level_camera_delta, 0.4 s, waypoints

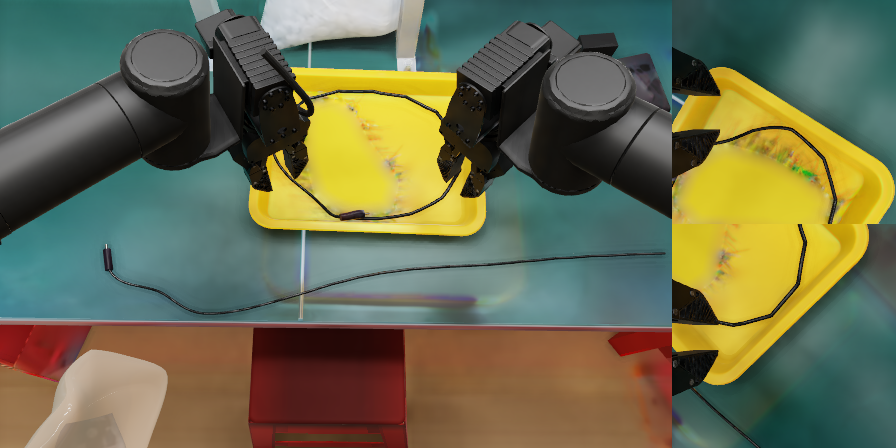R 161 762 345, 0 100 0, 69 0 -72, 25. L -85 761 358, 1 100 -1, 87 0 49, 33. Camera 855, -1 94 35, 100 1 0

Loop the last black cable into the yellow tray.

R561477484501440499501 L427476481501558500501
